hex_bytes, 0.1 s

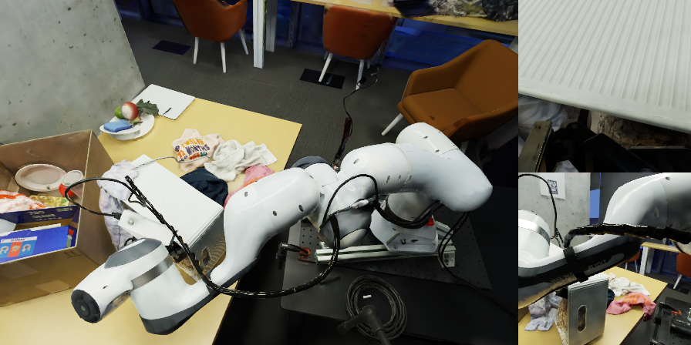R -250 765 360, 17 66 73, 94 13 -33, 89. Camera 980, 0 79 61, 100 0 0

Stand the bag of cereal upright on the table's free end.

80C8028147E9802817000
